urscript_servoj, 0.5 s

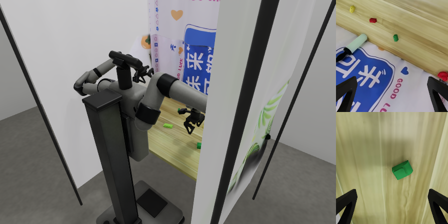R joints -54 72 -75 -141 -7 57 -58, 305 -183 143, 0 0 -100, 100 0 0, 89. L joints 31 77 75 -139 13 -50 -78, 350 218 325, 44 -34 -83, -17 88 -45, 89. Camera -524 -661 912, 64 52 -56, 63 -77 0
servoj([-0.9409, 1.2609, -1.3043, -2.4559, -0.1304, 1.0022, -1.0060]) # right
rq_move(2) # right
servoj([0.5446, 1.3396, 1.3072, -2.4227, 0.2250, -0.8673, -1.3625]) # left
rq_move(3) # left

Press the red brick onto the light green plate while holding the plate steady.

rq_move(4) # right
servoj([0.3216, 1.3153, 0.8586, -2.3885, 0.1015, -0.6411, -1.1721]) # left
